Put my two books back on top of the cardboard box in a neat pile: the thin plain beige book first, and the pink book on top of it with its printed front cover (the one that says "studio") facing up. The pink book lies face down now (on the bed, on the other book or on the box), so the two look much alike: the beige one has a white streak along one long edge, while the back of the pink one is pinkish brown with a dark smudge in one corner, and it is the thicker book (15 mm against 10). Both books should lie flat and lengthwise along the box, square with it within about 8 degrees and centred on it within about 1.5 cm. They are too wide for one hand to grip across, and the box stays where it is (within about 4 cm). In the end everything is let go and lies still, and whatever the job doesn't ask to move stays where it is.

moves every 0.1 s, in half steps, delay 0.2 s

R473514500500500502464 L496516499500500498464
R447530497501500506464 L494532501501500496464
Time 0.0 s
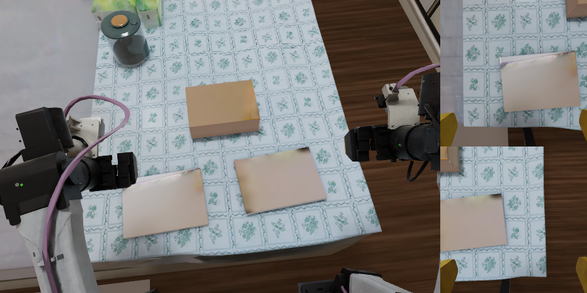C563 R576643323497588548599498510095 L439646310495589545599501510095

R425540496500500508481 L494544501504500493481
R447522497504504507500 L495524503507500496500
R452516503506506508500 L496516507512502495500
R445520505508508508500 L496516509514502495500
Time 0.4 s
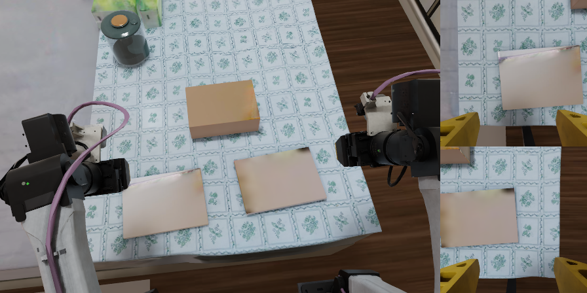C563 R567649322492589545599501515059 L438654309496591541599499512059

R430532501506506508500 L494530507512502493500
R446520501506506508500 L497520505512502495500
R453518505506510508500 L498518510512504495500
R449520508508510508500 L498520510514504495500
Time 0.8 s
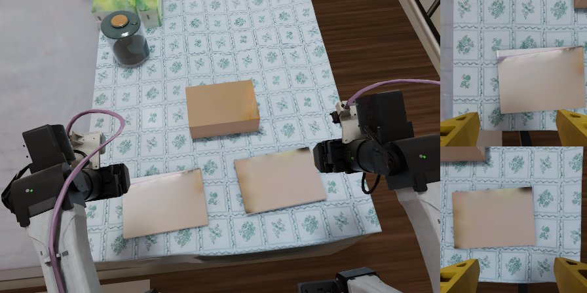C563 R557655321489589544599504516059 L436659309499590543599495513059

R431532504506508510500 L496530507512502495500
R448522504506508510500 L499520506509502496500
R451520506506510510500 L496518509512502495500
R446522509508510510500 L495520511514502495500
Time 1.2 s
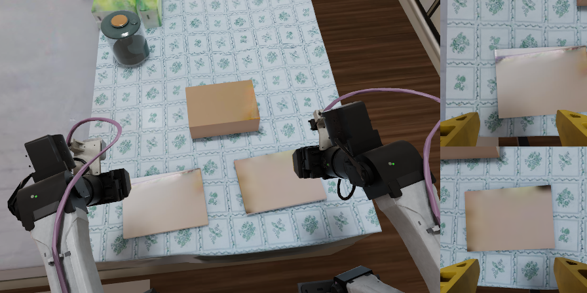C563 R547661320486589544598507516059 L435666309501590544599492514059

R431532506506506510500 L494532507512502493500
R447526506504506507500 L498520508512504495500
R448526510504508507500 L498518510512504495500
R442530510504508507500 L497520512514504495500
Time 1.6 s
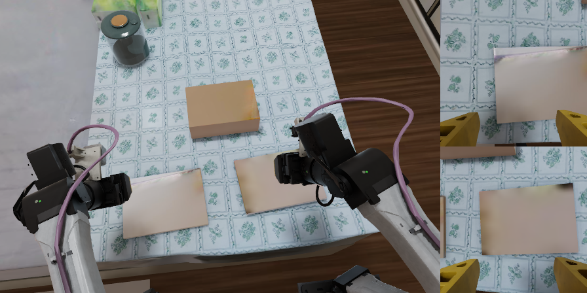C563 R537665319483588545598511516059 L434672309503589545598489515059

R428540507504506509500 L496530507512502495500
R447532507504506507500 L499520506512502495500
R448530512504508509500 L498518510512504495500
R441530512506508510500 L495520511514504495500
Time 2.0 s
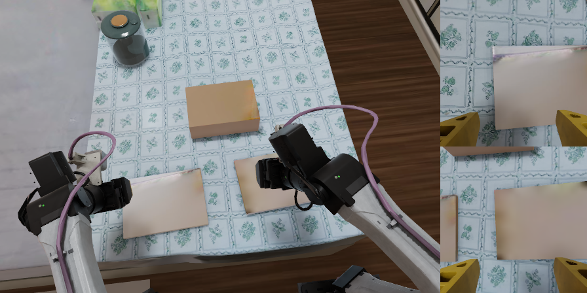C563 R528671319480587545598514516059 L433678309506588546598486515059

R426540508504506509500 L496530509512504495500
R445534507502506507500 L498522508510504494500
R444532509504506507500 L498522510510504494500
R442532510506508510500 L495526511512502495500
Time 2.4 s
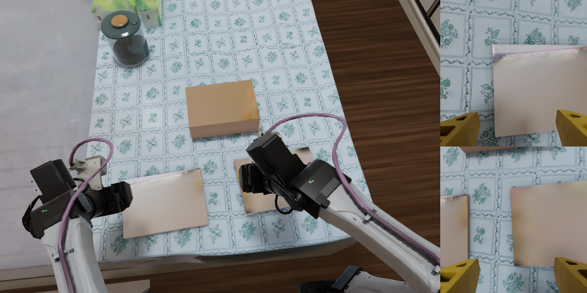C563 R517679318477587544597518516059 L432684309508587548597482515059

R426542507506504510500 L496540509508502492500
R445534507504504507500 L498530510508502494500
R446534509504506507500 L497528512508504492500
R442534510506506510500 L495530511510504492500
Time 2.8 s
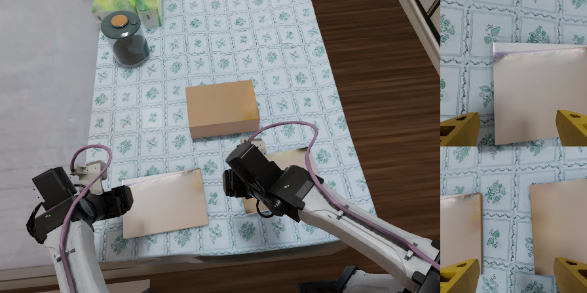C563 R508684318474586545596521516059 L431689309510586550597480516059

R428546507506504510500 L496540509508502492500
R445538505504504507500 L500532508508504494500
R447538507504506509500 L500528510510504494500
R444538509506506510500 L497530512510502492500
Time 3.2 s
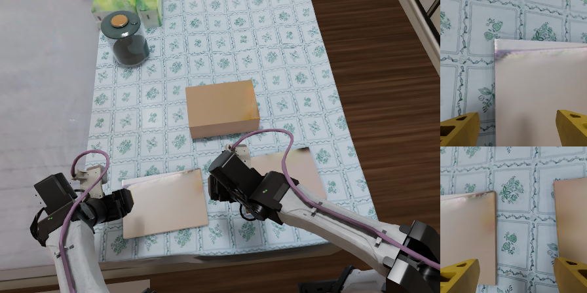C563 R499691318471585545596524517059 L430695309512585551596477516059

R438548507504504509500 L498538510508502492500
R452544505502504507500 L500530508508502492500
R462536505504504507500 L500522510510504494500
R466528506504504507500 L500516510510504494500
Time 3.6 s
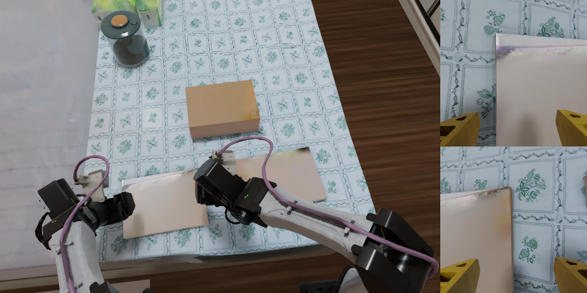C563 R491698318468584545595527516059 L429702309514584552595474517059

R468530504504504507500 L500518508508504494500
R472532503503504505500 L502518507506504493500
R479526503 L504514507507502496500
R483520504 L505510505507502496500
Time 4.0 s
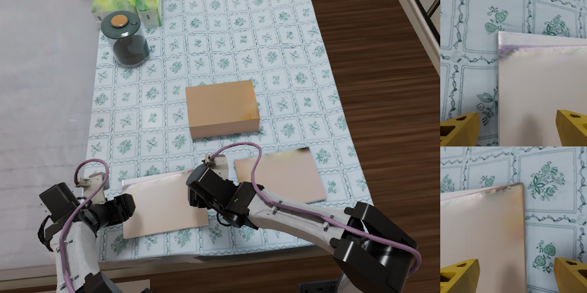C563 R486703318466582545594530516059 L429705309515583554595472516059

R487514503 L505506505505502495500
R489514503504502501500 L503504505505502495500
R489516503 L503506505504502493500
R489520503 L505508503504502493500
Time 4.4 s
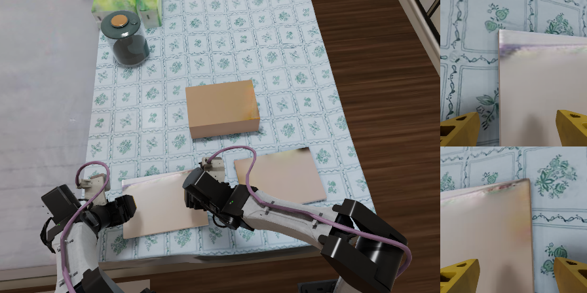C563 R483705318465582545593532516059 L429707310516582555595472516059

R489522501 L506510501504502493500
R494518501 L508506502503502495500
R498512501 L506504501503502495500
R500506502 L506502501503502495500
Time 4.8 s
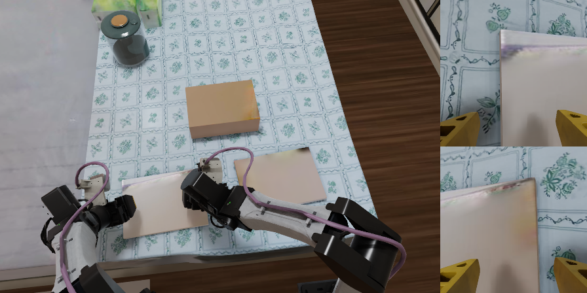C563 R481707319464581546593533516059 L428708310516582555594471516059

R500506502 L508502502503504495500
R502508500 L508502500503502495500
R502508500 L508502500501502494500
R502508500 L508502500501502494500
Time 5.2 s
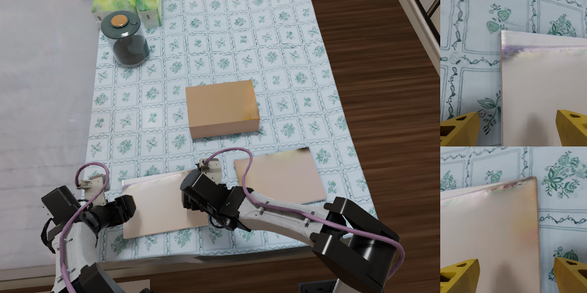C563 R481707319463581546593533516059 L428708310516582556594471516059

R502508500 L508500502501502494500
R502508500 L506500501501502494500
R502508500 L506500501501502494500
R502508500 L506500501501502494500
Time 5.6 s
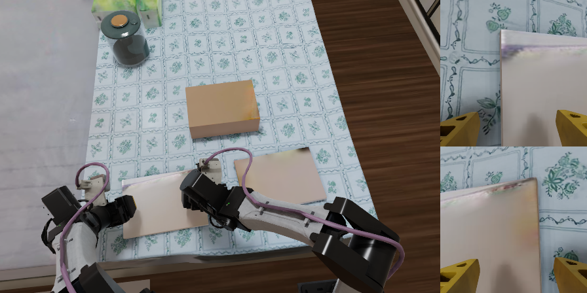C563 R481707319463581546593533516059 L428708310516582556594471516059

R502508500 L506498501503502495500
R502508500 L506498501
R500508500 L506498501
R500504498 L506500501
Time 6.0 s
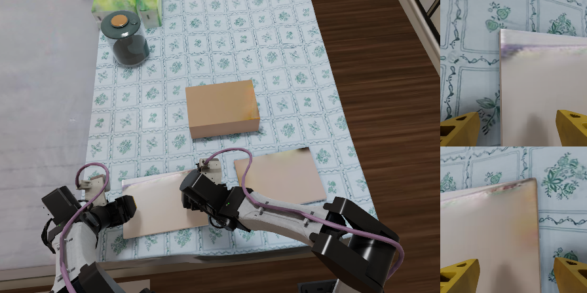C563 R481708319464581547593532516059 L428709310517581556594470516059

L506500501
L506500501
L506500499
L506500499
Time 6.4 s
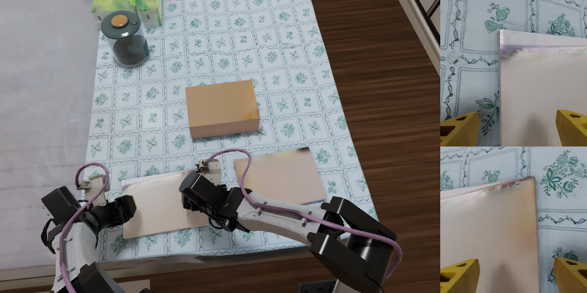C563 R481708319465581547594532515059 L429708310517581556594469516059

L504500499
hold
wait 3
R497512503 L506514501
R495526505 L509528504
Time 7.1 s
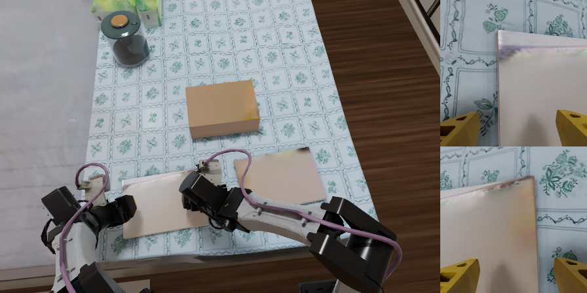C563 R481708319465581547594532515059 L429708310518581556594469515059

R495536505 L509536504
R495540503 L506534508
R495530503 L501522511
R493520504 L501516513
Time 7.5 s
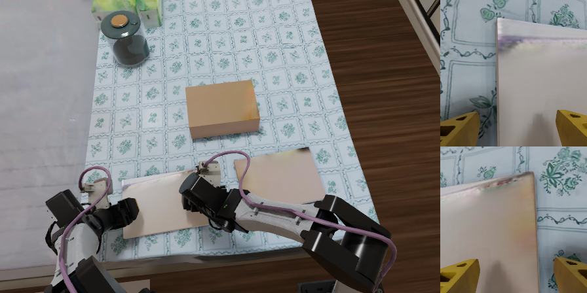C563 R481713319466582547594531515059 L430714309519581555593467515059

R493514502 L502514509
R494512501 L504512507
R490512498500498502500 L509512504498500500500
R489514495 L514512501
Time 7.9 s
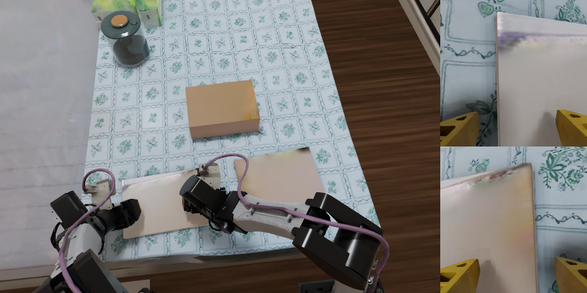C563 R480716319465581547594532515059 L430716310519580557594468514059

R485516492496498501500 L521514497493500496500
R484518490494498499500 L525518492491498494500
R479516486492496500500 L531518489490498491500
R471512485491494504500 L535518484488498489500
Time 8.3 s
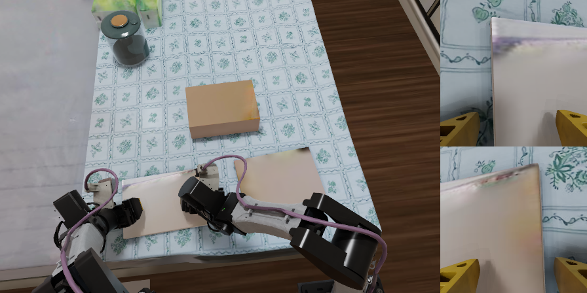C563 R479716319464579549593533516059 L431716312519579558594469512059

R463500483491492510500 L544516480487502485500
R457490483492490515500 L549516475486502480500
R451486482492488517500 L550514473486502480500
R445478482493486519500 L550512473487504478500
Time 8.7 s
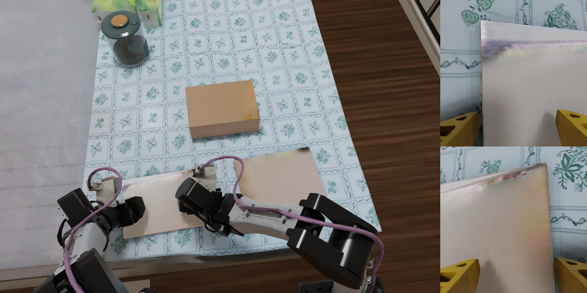C563 R477716319464579549593533516059 L433716313520579558594468512059

R439472481494486523500 L552512472487506476500
R433468481494484525500 L556510473486506474500
R429464480495484528500 L559508471486506474500
R425460479495482530500 L563508470486508472500
R425458479495482530500 L563508470486508472500
R419454478494482532500 L565506471487508470500
R415450479496480534500 L569506470485508468500
R415448479496480534500 L569506470485510468500
R415448479496480534500 L569506470485510468500
R415450479496480534500 L569506470485510468500
R415448479496480534500 L569506470485508468500
R415448479496480534500 L569506470485508468500
R415448479496480534500 L569506470485510468500
R415448479496480534500 L569506470485510468500
R415448479496480534500 L569506470487508468500
R415448479496480534500 L569506470487508468500
R418442482498480534500 L572500475489510469500
R421434485499480537500 L575494479491510471500
R431428489501482537500 L582488485493510471500
R440422493503482538500 L587484489496512474500
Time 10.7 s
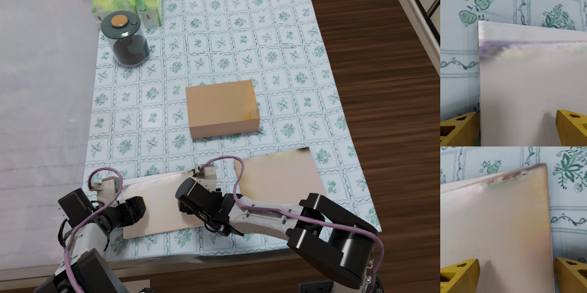C563 R477716319464579549593533516059 L433716313520579559594468512059

R458416496503482538500 L605478493498514473500
R470410497503480538500 L616474496499516471500
R478404499504478540500 L624468500499516471500
R478398499506476543500 L623464502500514473500
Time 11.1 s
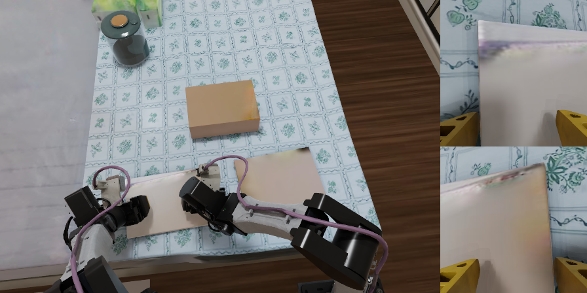C563 R481716320465580549594532514059 L437714313519579558594469512059

R477394501508476543500 L621464501500512475500
R475388502510474544500 L617462502499510477500
R472388503510474544500 L614462504499510477500
R474390506510472544500 L614460505501508478500
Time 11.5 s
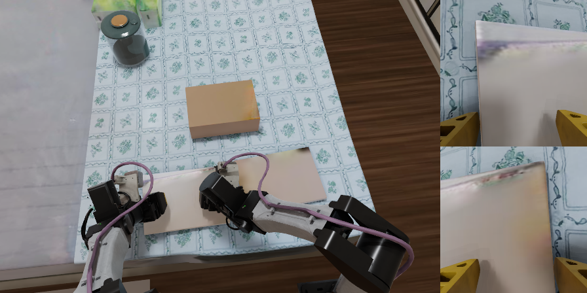C563 R494714320469581549595530511059 L450711314523579558594467507059

R474394506510472544500 L614458505501508478500
R474396504512470544500 L612456507503508478500
R474398504512470542500 L611452509503510478500
R476398504512470542500 L612446515507510479500
